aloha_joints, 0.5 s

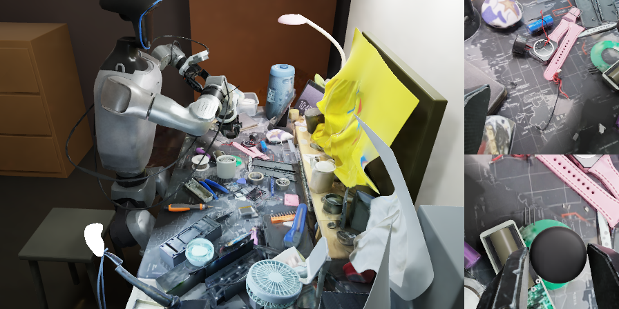R joints -79 -6 56 8 57 75 6, 249 121 98, 12 47 -87, 99 -14 5, 31. L joints 22 41 73 -48 -19 74 -82, 163 278 189, 76 -34 -56, -37 -93 6, 82. Camera 317 -918 644, -5 86 -51, 100 6 0
[0.376, 0.708, 1.275, -0.845, -0.325, 1.299, -1.435, 1.00, -1.382, -0.105, 0.973, 0.135, 0.988, 1.302, 0.099, 0.38]

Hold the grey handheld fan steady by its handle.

[0.376, 0.708, 1.275, -0.845, -0.325, 1.299, -1.435, 1.00, -1.491, -0.596, 1.214, -0.203, 1.178, 1.171, 0.282, 0.32]
